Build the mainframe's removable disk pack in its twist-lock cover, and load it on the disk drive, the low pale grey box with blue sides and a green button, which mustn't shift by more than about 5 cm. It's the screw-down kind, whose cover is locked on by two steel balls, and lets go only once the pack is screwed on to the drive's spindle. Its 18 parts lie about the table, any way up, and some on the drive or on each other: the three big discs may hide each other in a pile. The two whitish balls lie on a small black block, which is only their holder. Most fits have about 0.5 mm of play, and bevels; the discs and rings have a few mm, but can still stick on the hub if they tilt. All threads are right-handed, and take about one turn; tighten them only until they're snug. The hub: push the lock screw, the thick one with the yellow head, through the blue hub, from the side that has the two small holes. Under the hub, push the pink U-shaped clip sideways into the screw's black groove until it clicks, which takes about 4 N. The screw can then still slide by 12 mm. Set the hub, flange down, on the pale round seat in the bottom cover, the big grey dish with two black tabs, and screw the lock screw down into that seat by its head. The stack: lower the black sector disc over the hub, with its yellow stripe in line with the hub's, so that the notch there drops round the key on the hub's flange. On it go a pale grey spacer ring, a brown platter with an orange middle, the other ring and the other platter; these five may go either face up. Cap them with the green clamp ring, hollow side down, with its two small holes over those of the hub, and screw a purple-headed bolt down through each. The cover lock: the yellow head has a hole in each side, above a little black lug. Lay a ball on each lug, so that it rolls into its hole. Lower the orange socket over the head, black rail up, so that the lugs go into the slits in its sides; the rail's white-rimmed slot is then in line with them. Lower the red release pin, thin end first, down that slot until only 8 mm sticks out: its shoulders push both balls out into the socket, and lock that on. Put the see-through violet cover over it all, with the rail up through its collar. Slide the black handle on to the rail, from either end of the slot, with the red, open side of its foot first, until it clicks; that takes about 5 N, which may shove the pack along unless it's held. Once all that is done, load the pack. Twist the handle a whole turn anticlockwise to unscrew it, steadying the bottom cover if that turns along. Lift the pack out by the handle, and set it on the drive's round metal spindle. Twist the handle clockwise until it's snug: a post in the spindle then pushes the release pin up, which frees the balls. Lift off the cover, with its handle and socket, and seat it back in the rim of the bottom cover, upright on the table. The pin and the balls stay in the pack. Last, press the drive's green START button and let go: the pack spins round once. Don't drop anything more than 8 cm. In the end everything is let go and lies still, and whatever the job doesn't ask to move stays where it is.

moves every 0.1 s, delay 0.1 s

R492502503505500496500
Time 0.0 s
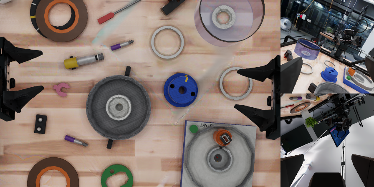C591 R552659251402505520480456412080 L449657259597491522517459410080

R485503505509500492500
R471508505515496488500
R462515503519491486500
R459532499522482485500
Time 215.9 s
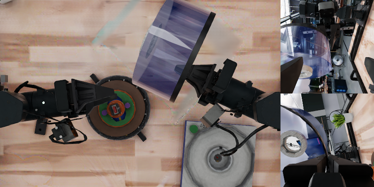C591 R517650257409508541501599484002 L488646248599502515500600490079

R494540462510496500499
R499540470508497497499
R501535478507498497499
R501519489504499498499
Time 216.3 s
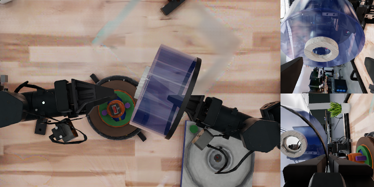C591 R516665244407505537503600496002 L488646248599502515500600490079

R501505496
hold
hold
hold
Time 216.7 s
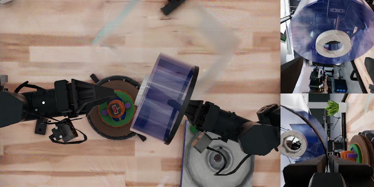C591 R516667244407505536504600498002 L488646248599502515500600490079

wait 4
L510501501
L519502503
L524500504
L525500504500500499500
L522500503
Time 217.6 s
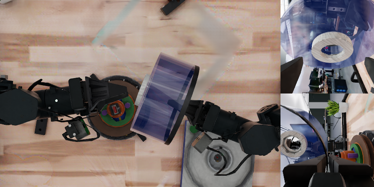C591 R516667244407505536504600498002 L497647249599502516500600491079

L517500502
L512499501500500499500
L509500501
L505499501
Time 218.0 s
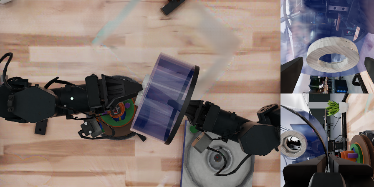C591 R516667244407505536504600498002 L502647250599501516500600490079

hold
L500499500500500499460
L500499500500500499460
L500500499500500500460
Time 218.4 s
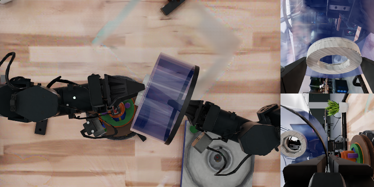C591 R516667244407505536504600498002 L503647250599500516501600490066

L500500500500499500460
L500500500500500500460
L500500500500500500460
hold
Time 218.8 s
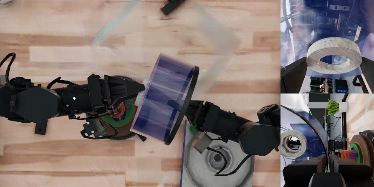C591 R516667244407505536504600498002 L503647250599501516501600490066

hold
hold
hold
R500500501500501500524
R500500500500500500524
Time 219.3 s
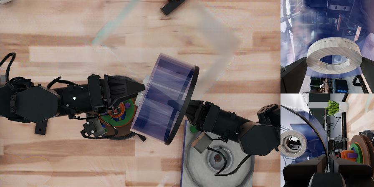C591 R516666244407504536504600498007 L503647250599501516501600490066

R500500500500500500518
R500502500 L499498500
L500497500
hold
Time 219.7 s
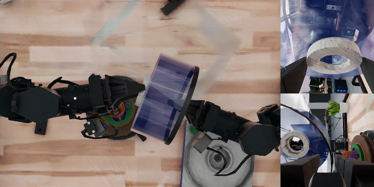C591 R516666244407504537503600498025 L503648250599501516500600491066

hold
R509501497
R517500493
R523500491
R523500491
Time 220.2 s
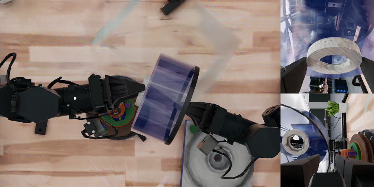C591 R522666241407504536504600498025 L503647250599501516500600490066

R528496501498501499500
R532492511497502499500
R531501531497506494500 L506495497505500504490
R528509547498510489500 L512489494509500508490
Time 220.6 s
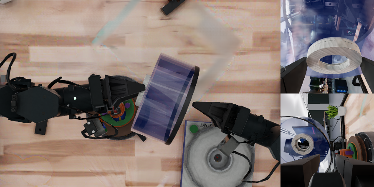C591 R533664246409507540505600495025 L504647250599502516499600492066

R525526557498515481506 L515482490516501514490
R524536556498517476506 L516481487520502519490
R526542554496519472507 L510484485523504523490
R528542552495519470500 L504488486524505525490
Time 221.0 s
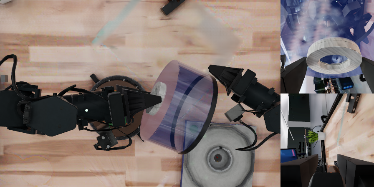C591 R544677269427536559535593487032 L509640245596522516475595518066

R529539551490522467505 L495496487525507528490
R528535550487524465500 L489501488525509530490
R510523546483524467505 L481507491525511533490
R491513543481523471500 L475509492525512534490
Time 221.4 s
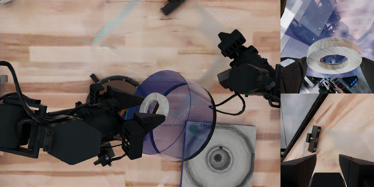C591 R554691288474571566565563457038 L505639240582554517445566551066

R466507538482518480500 L467512495525514536490
R452507534484514486500 L462514497524515537490
R440509527488509492500 L463522500521515534490
R438512522490507495500 L467530501518514530490
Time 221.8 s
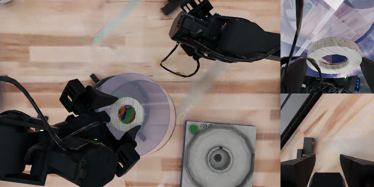C591 R537694302506586550564536432040 L491644238552582525439515578066

R446514513493504498500 L482532500510508517490
R457512508494502499500 L495530500503502506490
R477508504 L501528500
R493503501 L501525500
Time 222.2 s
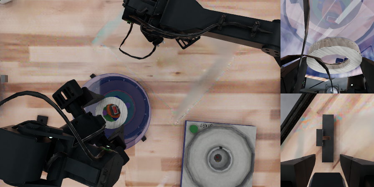C591 R520700306510590543562528427040 L487656238541587529443500582066

L500524500
L500524500
L500525500
L500525500
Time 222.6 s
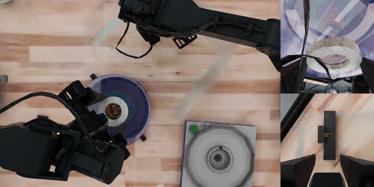C591 R520700306510590543562528427040 L487665238541587529443500582066

L500515501
L500505501
hold
hold
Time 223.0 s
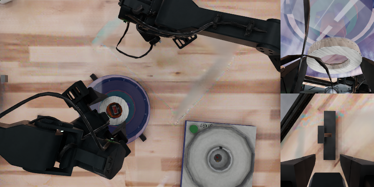C591 R520700306510590543562528427040 L487670238541587529443500582066

hold
L499501500501501500490
hold
L499503500
L500504500
L500505500
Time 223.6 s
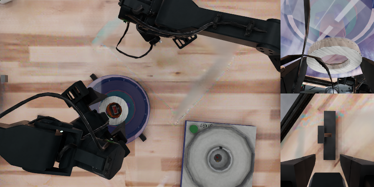C591 R520700306510590543562528427040 L487670238541586529443499582066

L500504499
L500505500
L500505500
L499506501
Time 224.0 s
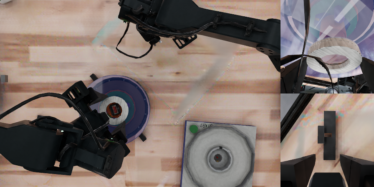C591 R520700306510590543562528427040 L487672238541586529443500582066

L500506501
L500506500
L500506499
L500506500
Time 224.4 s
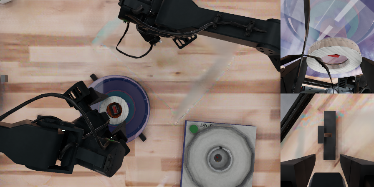C591 R520700306510590543562528427040 L487674238541586529443500582066

L500506500
L500505500
L500506500
L500506500
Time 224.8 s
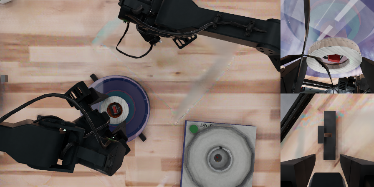C591 R520700306510590543562528427040 L487676238541586529443500582066

L499506500
L500506500
L500507500
L500506500
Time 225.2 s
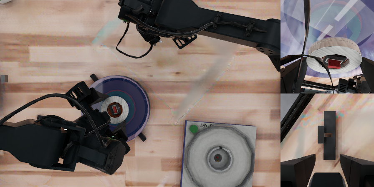C591 R520700306510590543562528427040 L487678238541586529443500582066

L500506500
L500505500
L499505500
L500504500
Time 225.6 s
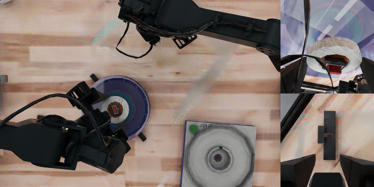C591 R520700306510590543562528427040 L487680238541586529443500582066

L500504500
L500505500
L499505500
L499504500
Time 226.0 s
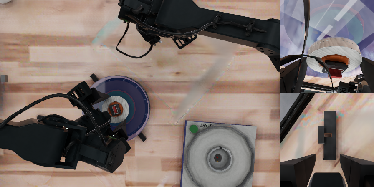C591 R520700306510590543562528427040 L487680238542586529443500582066

L500500500
hold
hold
hold
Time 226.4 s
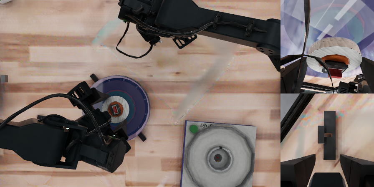C591 R520700306510590543562528427040 L487680238541586529443500582066

hold
L500501500500500499514
L499502500500500500514
L499502500500500500512
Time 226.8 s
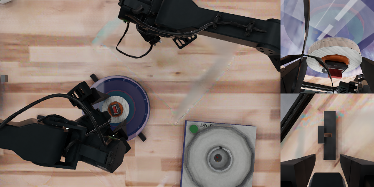C591 R520700306510590543562528427040 L487681238542586529443500582077

hold
hold
hold
hold
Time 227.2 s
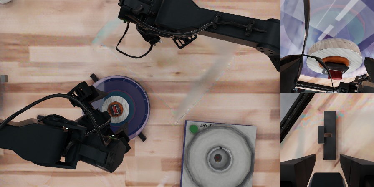C591 R520700306510590543562528427040 L487681238542586529443500582078

R500508502
R500515504
R500516504
R501514504
R500510503
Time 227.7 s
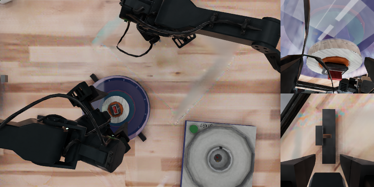C591 R520705307510590543561529426040 L487681238542586529443500582078

R501509502
R500505501
R500502500
R499500499500500500461
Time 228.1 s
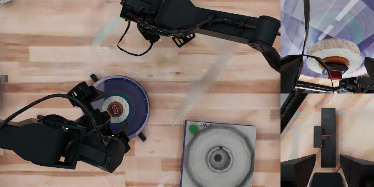C591 R520707308510590543561529426040 L487681238542586529443500582078

R500500500501500500461
R500500500500500500474
R500501500500500500478
R499500500500500500478
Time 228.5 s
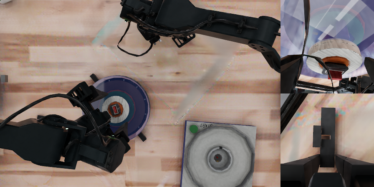C591 R520707308510590543562529427024 L487681238542586529443500582078

R500500500500500500478
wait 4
R501491500 L499491500
R500482500 L498482499
R495471499501505506490 L497477498
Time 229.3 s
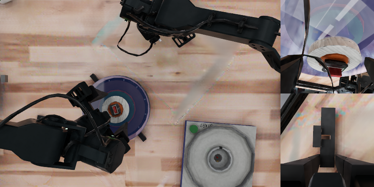C591 R520704308510590543562528426024 L486678238542586529444500583078

R491465499502510512490 L496477498
R481458494502522525490 L496472497498497496492
R474455489502530535490 L497466495495495491492
R473452480498535541490 L504475494489488480479
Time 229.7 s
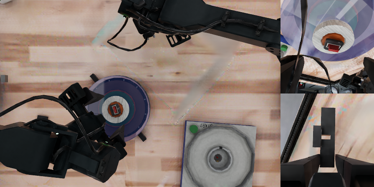C591 R513689305496589545529545415024 L485666237546584528441505581071

R476452474494535542490 L510487492483484472483
R484452464489534542490 L508487492479482468479
R489453457485533542490 L504478492477483468488
R497458449479531540490 L500477494479487474493
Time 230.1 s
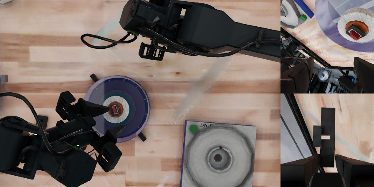C591 R506671292468584545461532413024 L488659234572566523436550558045

R501462444476529538490 L498479496481490479500
R504471441470529535490 L498488498490495489500
R504476440466529533490 L498497500497498496500
R500484444462529529490
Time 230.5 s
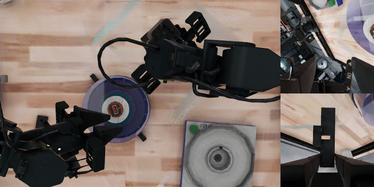C591 R506658269446577533425474439024 L488654233582554520443570543044

R496489445460528526490
R488495450458527522490
R483499452457526520490
R481502463464522514490
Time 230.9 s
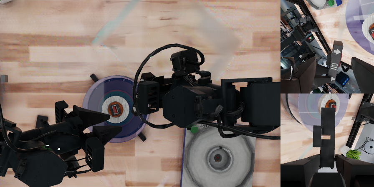C591 R502656248433572517427432499024 L488654233582554520443570543044

R482503470470518510490
R489501485485509505490
R495499495495503502490
hold
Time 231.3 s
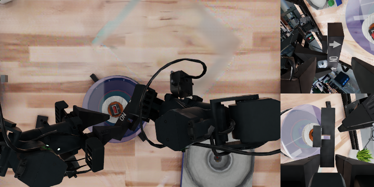C591 R498657241429570511435429527024 L488654233582554520443570543044

hold
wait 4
L507504502499501500500
L514507506
L515509507499502500500
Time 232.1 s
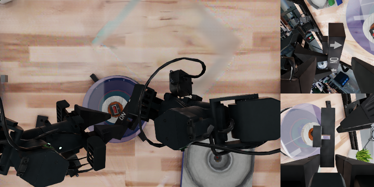C591 R498657241429570511435429527024 L490655234582554519444571543044

L513509505499502499500
L510506504
L507505503
L503503502
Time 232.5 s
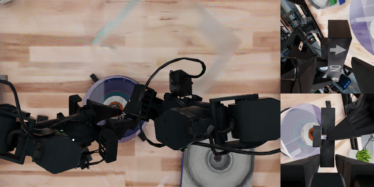C591 R498657241429570511435429527024 L494658236583553518445572543044

hold
L500500500500501500460
L500500499500501500460
L500501500500500501469
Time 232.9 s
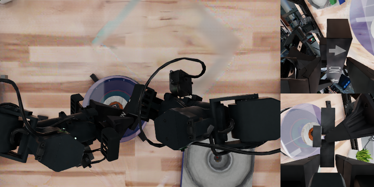C591 R498657241429570511435429527024 L495658236583554517445572543018

L500500500500500500483
L500500500500500500483
L500500500500500500483
hold
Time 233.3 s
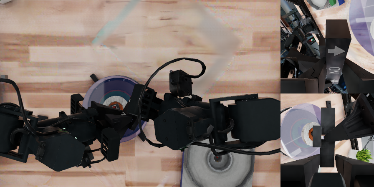C591 R498657241429570511435429527024 L495658236583554517445571543018

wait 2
R500500500500500500518
R500499500500500500518
R500500500500500500515
hold
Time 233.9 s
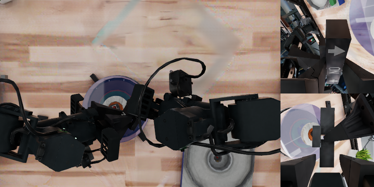C591 R497656241429569511435429528040 L495658236583554517445571543018

hold
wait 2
R507494499
R514487497
R521480497
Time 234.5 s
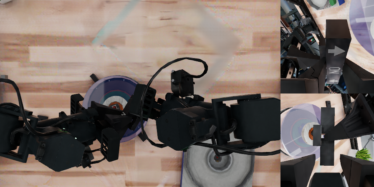C591 R500654241429570511435429527040 L495658236583554517445571543018

R524475497500499501500
R521457495498496506492 L501505498506505506490
R517442493496493510492 L502509495512509512490
R503435499495488514485 L500513490520517520490
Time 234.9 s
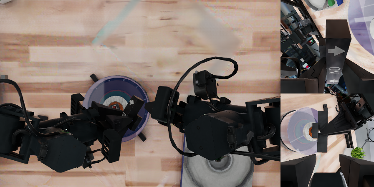C591 R508638239424564506439425527033 L495660235579559516443563552018

R491436505495483516489 L498516487525522525490
R486488519496485504484 L495510485527527528490
R487539528497489490489 L492504482526530530490
R492571530495493480488 L490510490520525524490
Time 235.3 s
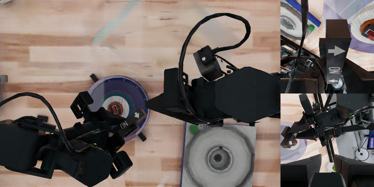C591 R503631245421560487439424522014 L494663229558580516452518586018

R498571526493494479493 L489519499515519518490
R496570518487490479491 L493525507507510510490
R491569511482486479500 L496522510502503503490
R478559500482484488500 L498515508
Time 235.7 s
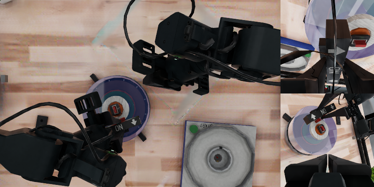C591 R502659253444576466417449524000 L490672230547587516467501594018

R468551491485484497500 L499505502
R477542492492490501500
R491536497497496500500
R498520500
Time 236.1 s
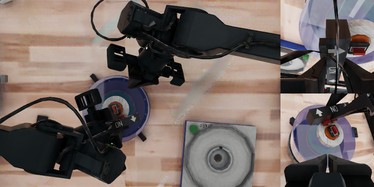C591 R494677251452571448413455518000 L490673230547587516466501594018

R499507500
hold
hold
hold
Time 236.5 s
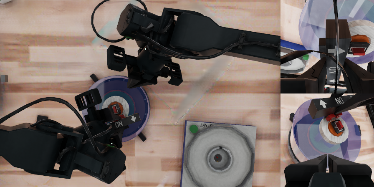C591 R494679251453571448412455518000 L490673230547587516466501594018

hold
R500502500
R500505500
R500506500
R500505500
R500504500
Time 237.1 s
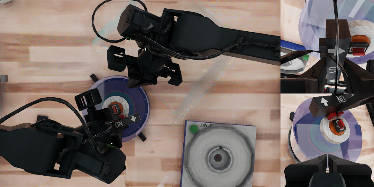C591 R494680251453571448413455518000 L490673230547587516466501594018

R500502500
R500502500
R501503500
R500502500
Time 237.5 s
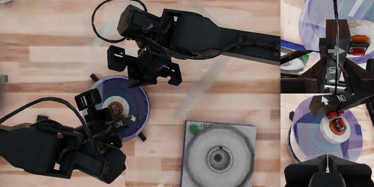C591 R494680251452571448413455518000 L490673230547587516466501594018

R500503499
R500502500
R501503500
R500503500
R501503499
R501502499
